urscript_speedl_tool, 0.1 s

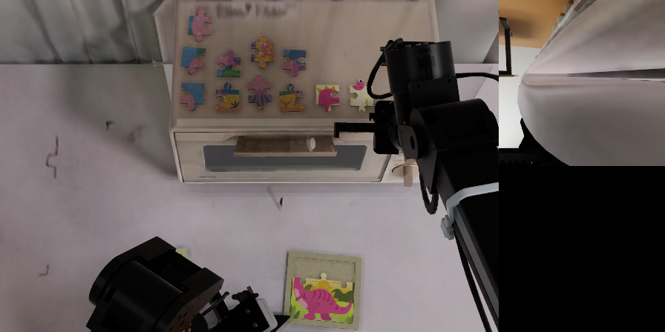R 183 870 440, 2 87 49, -100 1 3, 6. L 44 1100 257, 82 37 43, -46 -1 89, 0. Camera 1112, 0 91 41, 100 0 0

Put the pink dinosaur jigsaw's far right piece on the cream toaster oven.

speedl(in_tool([-0.119, -0.032, 0.088, -0.02, -0.03, -0.04]), a=5) # right
rq_move(255) # right
speedl(in_tool([0.000, 0.000, 0.000, 0.00, 0.00, 0.00]), a=5) # left
rq_move(255) # left
